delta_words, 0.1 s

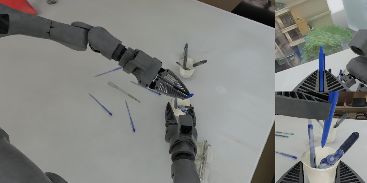R 154 795 513, 8 31 95, 100 0 -8, 67. L 156 683 490, 84 31 -44, -53 36 -77, 6. Camera 825, 0 81 59, 100 0 0

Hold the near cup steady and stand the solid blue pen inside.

R close 1 L right 1 down 20 away 2 tipaway 0 close 4
